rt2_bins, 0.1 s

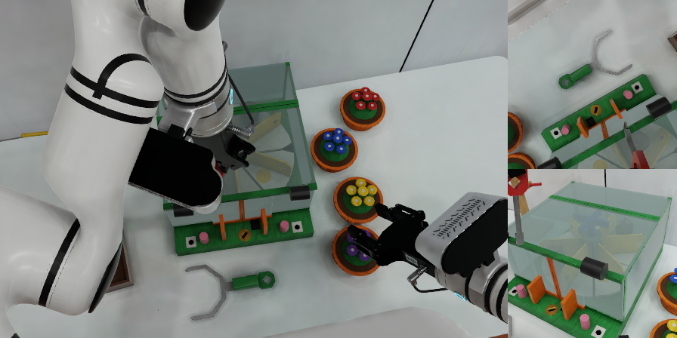R 287 -167 140, 66 34 -67, 46 -89 0, 45. L 368 25 246, 8 -6 -99, 55 83 -1, 7. Camera 103 35 782, 42 -8 -90, -19 -98 0

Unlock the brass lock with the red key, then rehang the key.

0 128 128 128 128 128 128 75 124 124 119 124 124 121 255
